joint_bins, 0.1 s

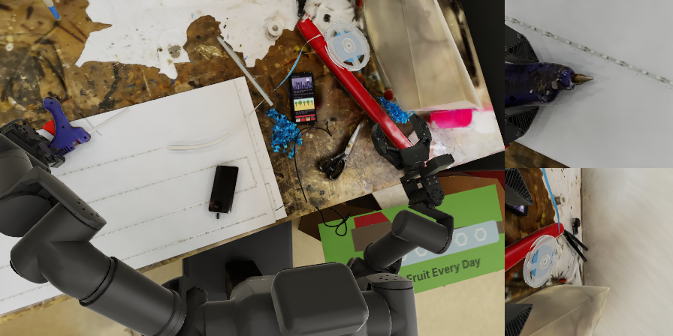R joints 2 -11 -32 -149 -7 69 40, 480 -338 216, 94 24 -26, 25 -97 2, 108. L joints 47 142 -28 -76 -94 7 43, 373 619 28, 0 0 -100, 77 63 0, 52. Camera 299 200 1066, 3 -16 -99, 0 -99 16

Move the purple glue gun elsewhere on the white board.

128 128 128 128 128 128 128 255 128 129 128 128 128 127 128 171
